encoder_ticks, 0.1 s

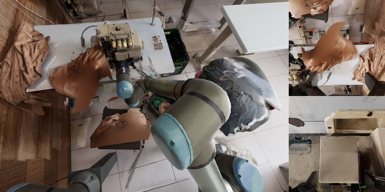R joints 122 -36 90 -210 -118 13, 696 95 94, 93 3 -38, -3 100 0, 87. L joints 73 -127 111 -103 -82 -14, 373 412 436, 49 0 -87, 0 100 0, 88. Camera 229 64 702, 29 -12 -95, -15 -99 8
3438,1640,3075,-339,700,2196,87,2873,604,3310,875,1112,1887,88

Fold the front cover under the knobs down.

3437,1643,3070,-338,701,2195,87,2873,604,3310,875,1112,1887,88
